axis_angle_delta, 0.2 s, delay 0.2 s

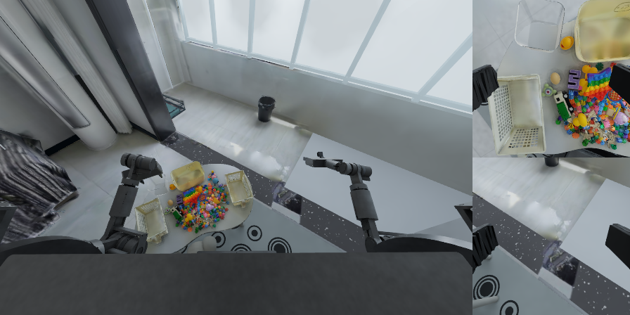R 714 -493 316, 74 3 -67, 1 -100 -3, 96. L 575 500 307, 28 13 -95, 41 -91 0, 96. Base. Camera 62 -2 1120, 64 0 -77, 0 -100 0

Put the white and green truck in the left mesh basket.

right position: 0.0 0.0 -2.4
left position: 0.0 0.0 -2.4; rotation: 0.66 -0.68 -0.33 0.1
base: 0.0 0.0 0.0
